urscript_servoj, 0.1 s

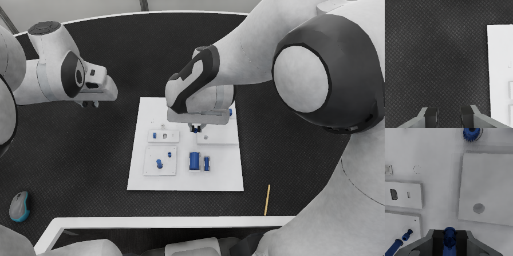R joints 8 18 13 -137 16 141 58, 411 -62 88, -28 15 -95, -12 -99 -12, 11. L joints 9 8 -6 -137 2 144 55, 502 270 172, 0 0 -100, -15 -99 0, 21. Camera -11 13 809, 51 -8 -86, -14 -99 0
servoj([0.1338, 0.3114, 0.2285, -2.3950, 0.2789, 2.4632, 1.0127]) # right
rq_move(217) # right
servoj([0.1504, 0.1354, -0.1094, -2.3875, 0.0284, 2.5203, 0.9546]) # left
rq_move(187) # left

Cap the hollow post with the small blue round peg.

servoj([0.1728, 0.4107, 0.2296, -2.2631, 0.2680, 2.4289, 1.0889]) # right
rq_move(255) # right
rq_move(184) # left
